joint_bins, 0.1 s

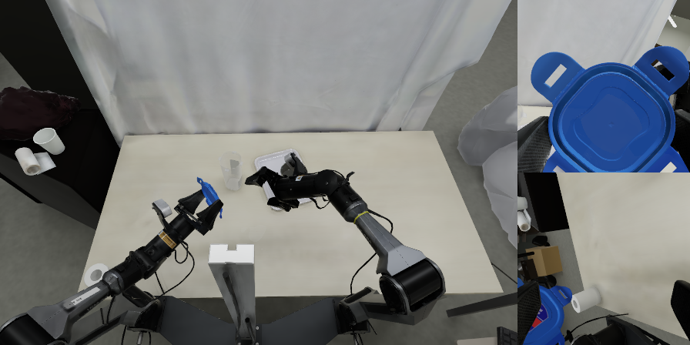R joints 25 80 -63 49 48 19, 279 -32 278, 25 75 -61, -20 -58 -79, 99. L joints -30 54 -12 16 -47 -44, 236 109 305, 74 -66 10, -60 -60 52, 87. Camera -119 -32 990, 54 1 -84, 1 -100 0

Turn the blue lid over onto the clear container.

131 133 123 143 133 131 255 126 128 128 128 124 125 197
